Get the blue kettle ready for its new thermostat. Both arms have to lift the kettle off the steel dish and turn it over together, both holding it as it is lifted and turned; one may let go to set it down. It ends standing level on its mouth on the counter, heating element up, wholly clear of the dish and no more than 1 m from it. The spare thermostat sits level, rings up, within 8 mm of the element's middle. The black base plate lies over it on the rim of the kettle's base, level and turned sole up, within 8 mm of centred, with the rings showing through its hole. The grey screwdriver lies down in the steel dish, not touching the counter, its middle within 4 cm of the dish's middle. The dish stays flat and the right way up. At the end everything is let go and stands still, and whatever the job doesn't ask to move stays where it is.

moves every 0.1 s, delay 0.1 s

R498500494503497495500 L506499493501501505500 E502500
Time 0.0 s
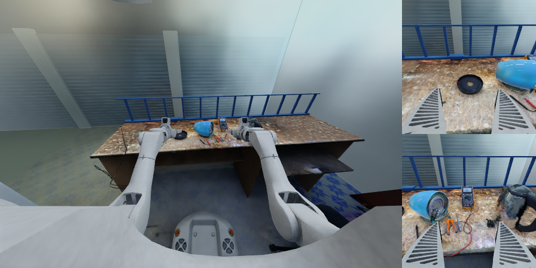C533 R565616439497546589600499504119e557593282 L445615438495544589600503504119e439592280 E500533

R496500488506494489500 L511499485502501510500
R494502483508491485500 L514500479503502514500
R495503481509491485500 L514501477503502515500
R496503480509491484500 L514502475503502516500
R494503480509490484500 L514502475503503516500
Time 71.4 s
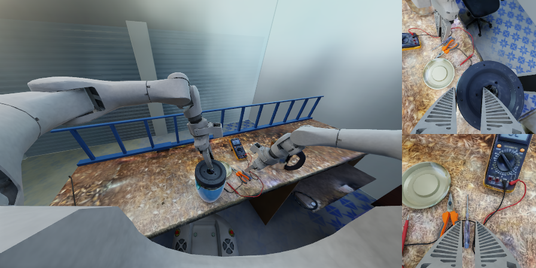C533 R580657378477592533583501556024e630546283 L513612351529596496487500401056e421511317 E500533

R499504500 L499503502
R499505502 L499505500
R499506503 L499506500
R499506503 L499507501
R498506503 L499507501499499500500
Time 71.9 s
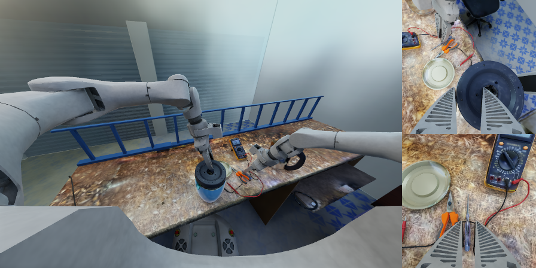C533 R579659378477592533583501556024e630548284 L513614351530595495487499401056e421511318 E500533

R499506502 L499507501e502497501
R499506502 L499507501e502496501
R499507503 L500504503
R498507503501500501500 L500505501
R498504501 L500504500
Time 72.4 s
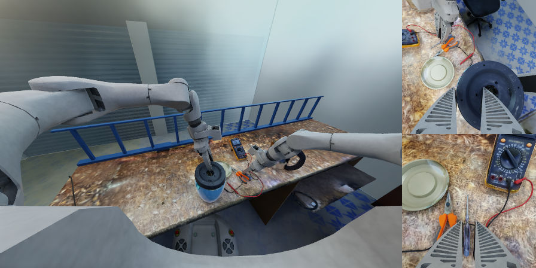C533 R578662380477591534583500556024e629549285 L513616352530595495488499401056e422511318 E500533

R499502499500500500476 L500503500
R500502498499500500476
R500501498499500500494
R500501498499500500494
R501501498499500500494
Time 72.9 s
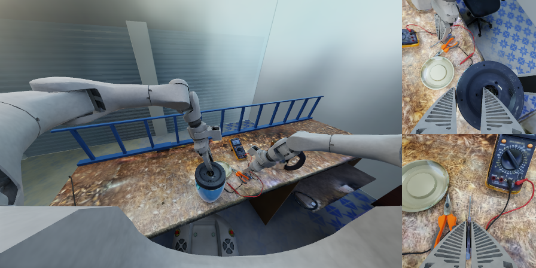C533 R578662380477591534583500556006e629549284 L513617352530595495488499401056e422511318 E500533

R500500500 L500500500
R500500500500500500495
R500499499
R501499499
R501499499
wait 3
R501498499499500500519
R501497499499500500519
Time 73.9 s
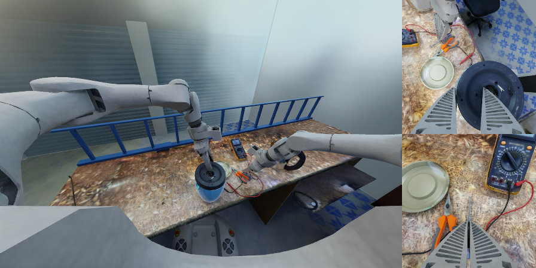C533 R578661380477591534583500556011e629549284 L513617352530595495488499401056e422511318 E500533

R503497497499501500515
R503497496
R504497495
R504497495500502501500
R504498495
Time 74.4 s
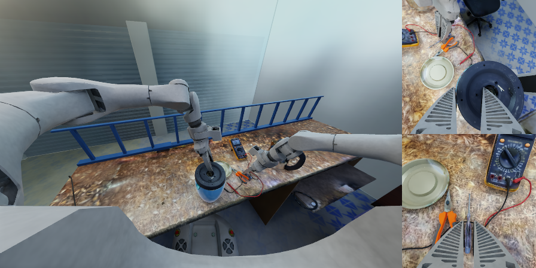C533 R580661378478591534583500556019e630548283 L513617352530595495488499401056e422511318 E500533

R503498495499502501500
R502499496
R501499498
hold
hold
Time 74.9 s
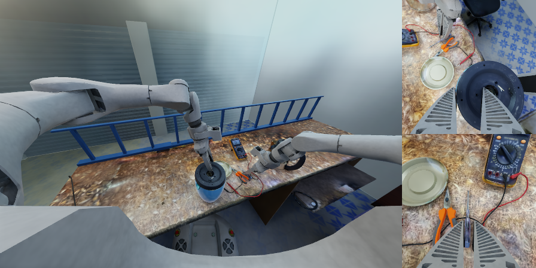C533 R581661377478591534584500554019e631547281 L513617352530595495488499401056e422511318 E500533

hold
hold
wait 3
R498501502
R497503503500502500500
R497504504
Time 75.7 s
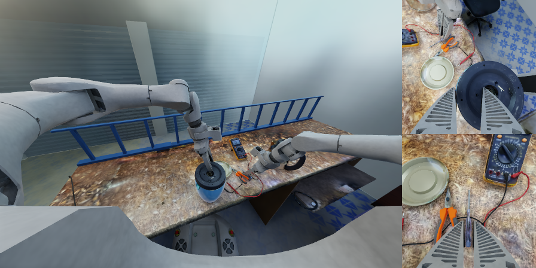C533 R580661377478592534585501553019e630548282 L513617352530595495488499401056e422511318 E500533

R497505504
R498506503
R498506503
R499504502
R499502501
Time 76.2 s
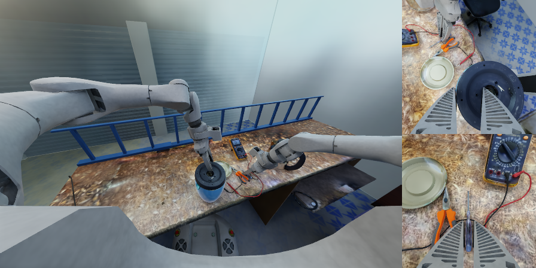C533 R580663378478592534585501553019e630549283 L513617352530595495488499401056e422511318 E500533

R499501501501500501489
R499502501501500501489
hold
hold
hold
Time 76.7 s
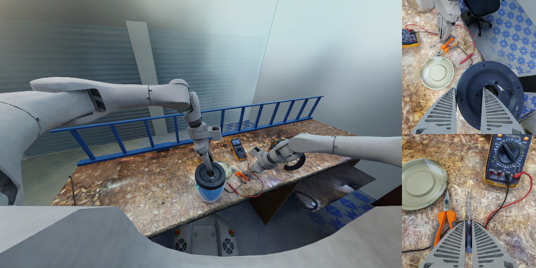C533 R579663378477591535585501553010e630548282 L513617352530595495488499401056e422511318 E500533

R500500500
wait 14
R500487500 L500501500500500500514
R500474500 L500501500500500500514
R492465503500496501500 L500501501500500500510
R484464506500492501500
R488477506500494500500
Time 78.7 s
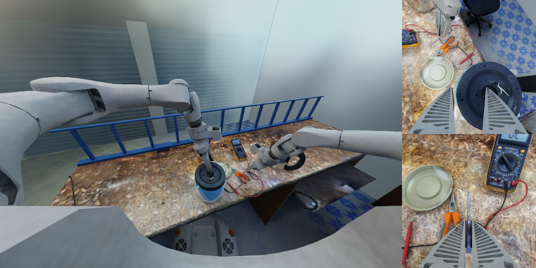C533 R576651378475591532582502558010e630546284 L513617351530595495488499401068e422511318 E500533

R481487507501490500500 L499493500
R470492506500483500500 L499486500
R463492507500480500500 L497480501
R463494506499480500500 L495480501
R463497506499480500500 L492477502
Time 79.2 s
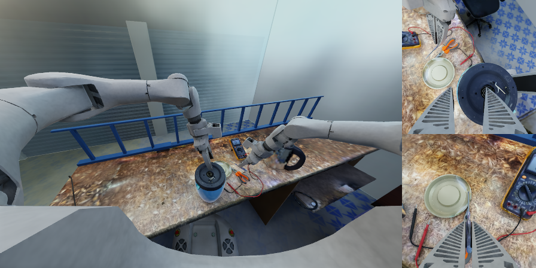C533 R562648380467591524560501580010e626545292 L512610352530595495487499401068e421506316 E500533

R462499508500480500500 L490475502e493479493
R463501508500482501500 L488469503e492475491
R466502507500483501500e481509521 L486465504
R475502506500487500500e484508516 L488471504
R475508503500488501500 L494486502
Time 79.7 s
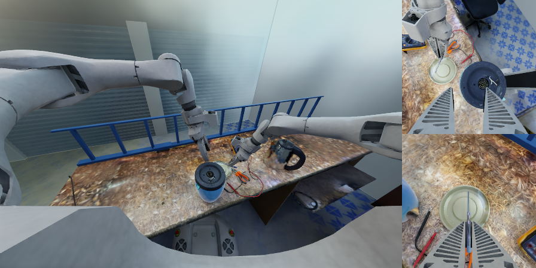C533 R547649384461591514535501594010e618547302 L507596353530595495488499401068e418499313 E500533

R477511504500489501500 L498496501
R479513502499490500500
R488508501500494500500 Le501493499
R494509499 Le501492498
R499512499 L501498502
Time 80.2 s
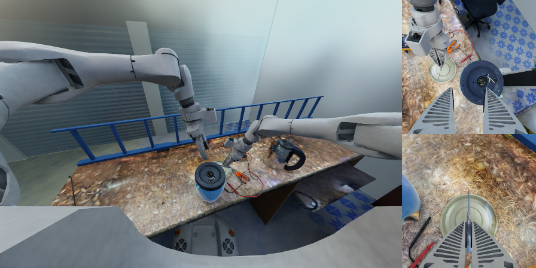C533 R540653385460591510525501597010e612550306 L506595353529595495488499401068e418496312 E500533

R499513499
R499511499499499500500
R499509499
R499508499
R499508499
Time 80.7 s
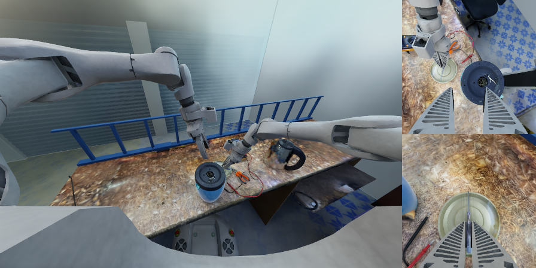C533 R540657385459591509524501597010e611552306 L506595353530595495488499401068e418495312 E500533

R500509499
R500508499
R500505499 Le501494499
R500503500 Le501494499
L500498503
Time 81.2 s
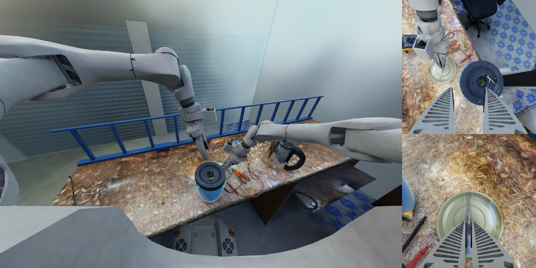C533 R540659385459591509524501597010e610553306 L506596353530595495488499401068e418494312 E500533

hold
hold
hold
hold
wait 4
R500500500500499500519
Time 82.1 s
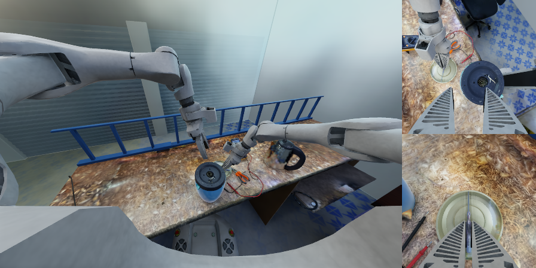C533 R540660385460591509524501597010e610553306 L506595353530595495488499401068e418494311 E500533

R500499500500499500519
R500491500500500500512
R500483500
R503472500
R505464500
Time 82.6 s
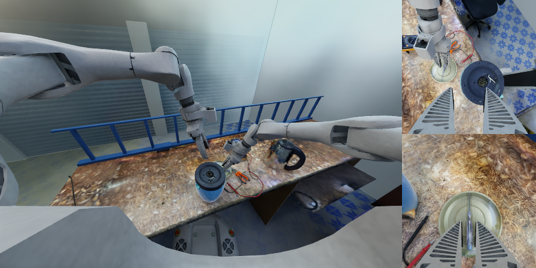C533 R540655384460591508523501597027e612550306 L506595353530595495488499401068e418494311 E500533

R509458501
R512456501
R508471502
R502487504
R498495502
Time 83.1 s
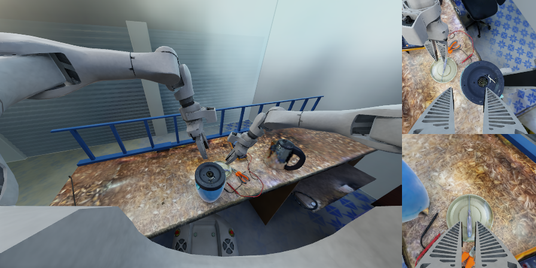C533 R545642384460591508523501597027e617544304 L506596353530595495488499401068e418494311 E500533

R498496501
R498496501
R498496501
R498497501
R499498501
hold
